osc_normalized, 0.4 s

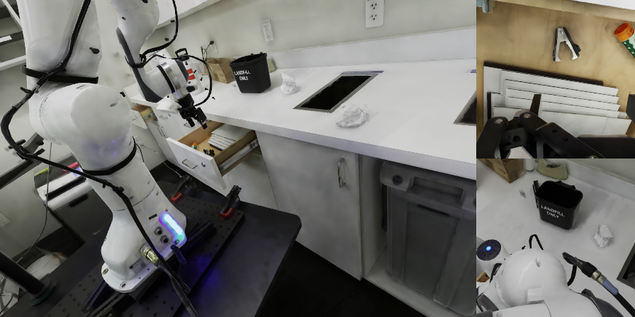R 489 278 -5, 14 1 -99, 15 99 3, 87. Camera -156 -501 373, 62 59 -52, 52 -80 -30

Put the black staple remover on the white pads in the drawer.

[-0.002, -0.001, 0.005, 0.000, 0.000, 0.000, -0.99]
